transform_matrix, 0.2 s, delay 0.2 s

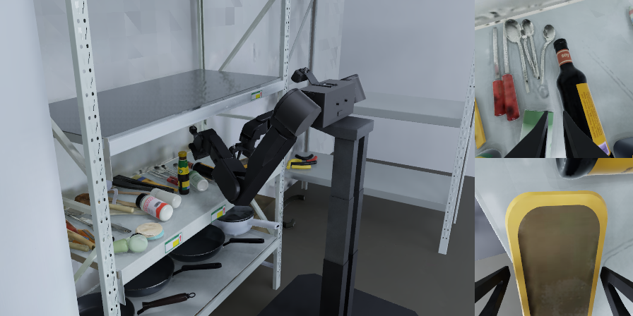R 419 -96 61, 19 6 -98, 96 -20 18, 99. L 556 65 116, 60 -30 -74, -36 -93 9, 16. Camera -669 1454 787, 55 -76 -34, -81 -59 0
right matrix: 0.189 0.963 0.194 0.419 0.977 -0.204 0.057 -0.096 0.094 0.179 -0.979 0.061; gripper: 0.099
left matrix: 0.716 -0.357 0.600 0.556 -0.208 -0.930 -0.304 0.065 0.666 0.093 -0.740 0.116; gripper: 0.016

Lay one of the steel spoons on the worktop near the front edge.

right matrix: 0.114 0.952 0.284 0.396 0.953 -0.186 0.240 -0.079 0.281 0.244 -0.928 0.117; gripper: 0.100
left matrix: 0.782 -0.388 0.488 0.601 -0.305 -0.921 -0.244 0.049 0.544 0.042 -0.838 0.097
